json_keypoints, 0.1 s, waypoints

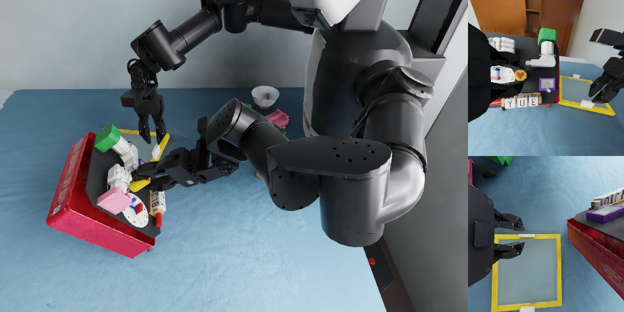R 581 -65 76, 3 18 -98, 99 -15 0, 27. L 543 210 175, 86 -13 -49, -51 -9 -86, 28. Camera 315 703 724, -1 -73 -68, -100 1 0
{"right": {"points": [578.0, -87.2, 193.5, 558.0, -61.8, 75.5, 604.9, -68.9, 75.6]}, "left": {"points": [440.2, 226.1, 234.4, 531.2, 208.1, 154.6, 555.5, 212.3, 195.6]}}

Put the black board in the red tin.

{"right": {"points": [578.1, -87.4, 193.5, 557.7, -62.0, 75.6, 605.2, -69.2, 75.6]}, "left": {"points": [441.4, 226.1, 236.1, 539.3, 210.2, 167.8, 549.5, 211.9, 184.9]}}
